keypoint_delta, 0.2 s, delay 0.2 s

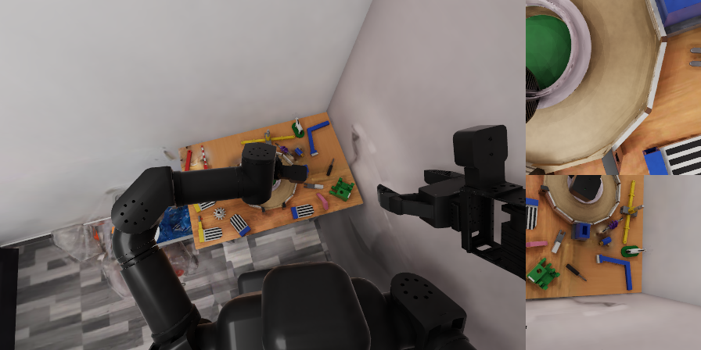R 269 483 145, -17 83 54, 96 1 29, 94. L -5 854 234, 0 100 -2, -11 -2 -99, 4. Camera 908, -1 95 31, 100 1 0

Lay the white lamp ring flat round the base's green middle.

L500507500500500504499499495
